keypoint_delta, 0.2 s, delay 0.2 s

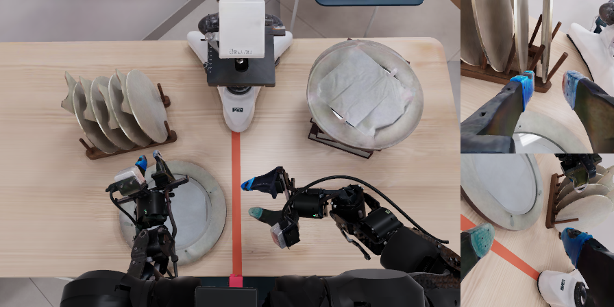R 29 878 218, -91 39 16, -26 -82 50, 65. L -179 880 313, -14 22 97, 91 -35 21, 26. Camera 998, -1 94 34, 100 1 0

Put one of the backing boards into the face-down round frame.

R518509497468447512511462527 L503500502496500499504497501
